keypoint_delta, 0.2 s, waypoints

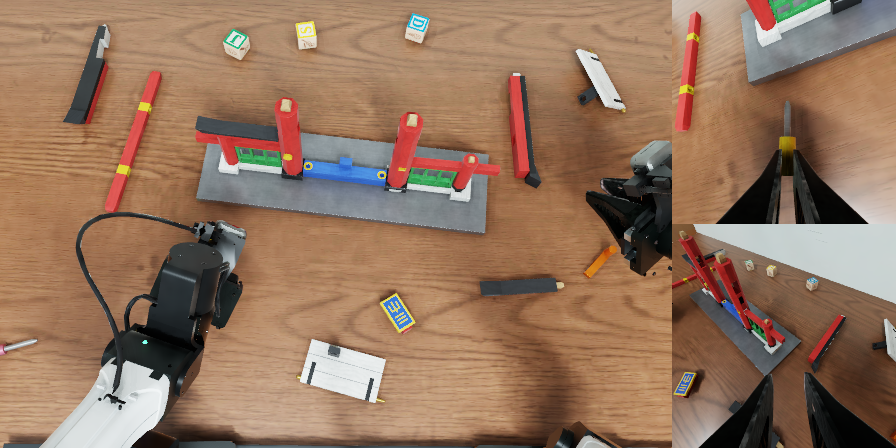R 317 664 275, -55 50 67, 77 0 63, 25. L -164 830 239, -1 72 69, 90 31 -31, 11. Camera 885, 1 94 33, 100 -1 0

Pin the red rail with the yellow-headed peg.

R500500500496500497503500503 L537486510462482518481486506
